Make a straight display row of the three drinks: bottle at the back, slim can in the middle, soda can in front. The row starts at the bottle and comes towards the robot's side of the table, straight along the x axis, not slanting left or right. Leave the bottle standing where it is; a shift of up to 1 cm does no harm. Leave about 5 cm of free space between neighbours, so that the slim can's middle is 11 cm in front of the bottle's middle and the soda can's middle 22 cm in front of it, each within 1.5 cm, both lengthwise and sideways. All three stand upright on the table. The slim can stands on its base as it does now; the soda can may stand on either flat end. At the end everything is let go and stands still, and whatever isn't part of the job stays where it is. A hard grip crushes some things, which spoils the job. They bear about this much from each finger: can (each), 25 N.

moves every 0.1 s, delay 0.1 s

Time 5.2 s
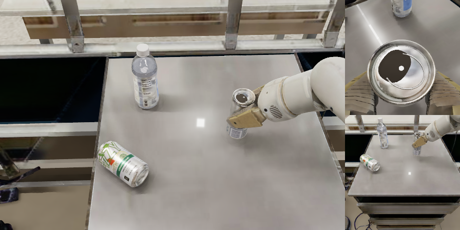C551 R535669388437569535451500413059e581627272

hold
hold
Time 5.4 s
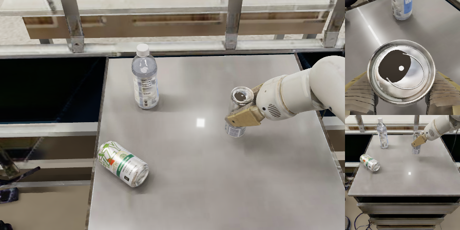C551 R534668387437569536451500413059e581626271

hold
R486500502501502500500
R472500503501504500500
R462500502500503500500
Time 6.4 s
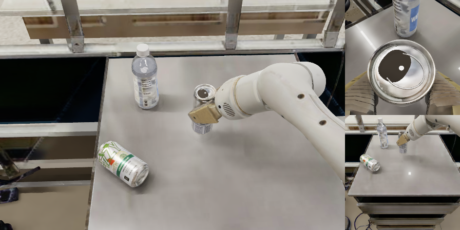C551 R512668391442569543441500420059e574622272

R475500502
R474499501500502500500
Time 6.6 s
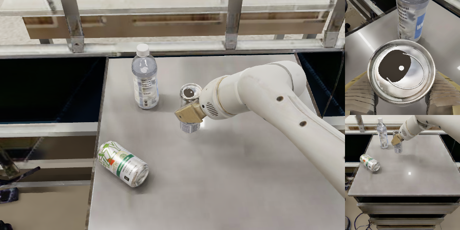C551 R505669391443569544439501421059e571621273

R469500504500505500500
R461500503500504500500
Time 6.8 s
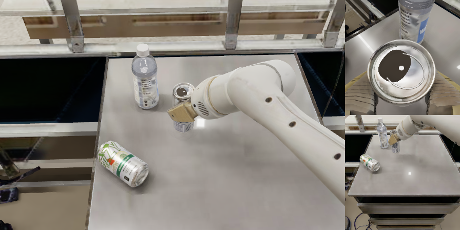C551 R500669392445569546436500423059e569621274

R474500501
R475499502501503500500
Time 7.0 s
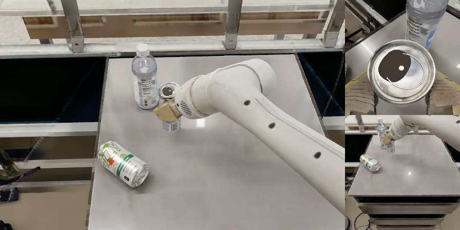C551 R492669393446569547434500425059e566620276

R474500504501505500500
R474500500500502500500
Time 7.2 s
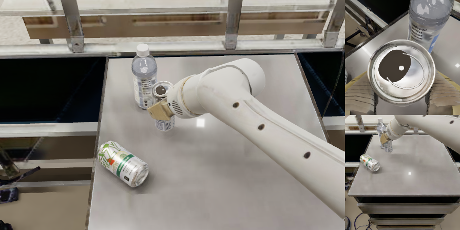C551 R486669394448569550431500427059e564620277

R483506501500503500500
R488510501500503500500
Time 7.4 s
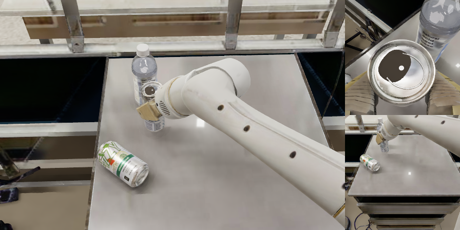C551 R483669394448569551430500429059e562620278

R489511500500502500500
R492508501
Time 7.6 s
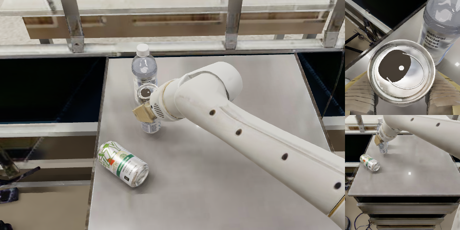C551 R481672394449569552429500430059e561620278

R495508500
R498508500
